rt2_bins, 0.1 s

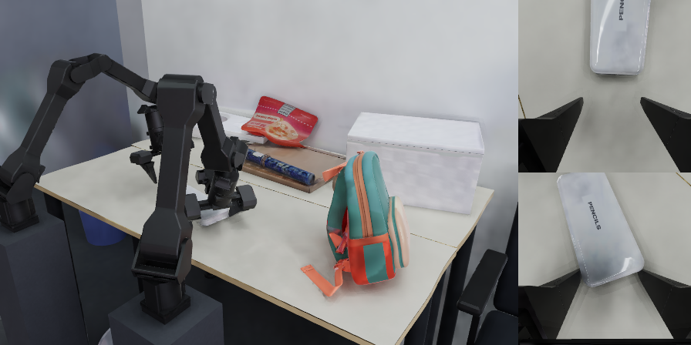R 350 -46 18, 25 48 -84, 87 -50 -2, 85. L 408 185 55, -3 -21 -98, -99 15 0, 86. Camera -426 -775 601, 73 55 -40, 60 -80 0

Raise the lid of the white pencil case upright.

0 128 128 128 130 127 128 0 129 128 127 129 129 126 0
